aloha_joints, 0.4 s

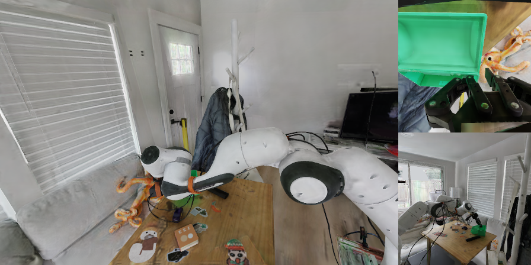R joints 6 47 3 -63 -43 119 78, 834 -16 46, 29 -51 -81, 80 60 -9, 30. Camera 321 491 578, 50 -79 -36, -86 -51 -6
[0.098, 0.825, 0.051, -1.097, -0.750, 2.081, 1.364, 0.34]

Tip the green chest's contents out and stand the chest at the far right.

[0.061, 0.538, 0.131, -1.351, -0.611, 2.039, 1.292, 0.34]
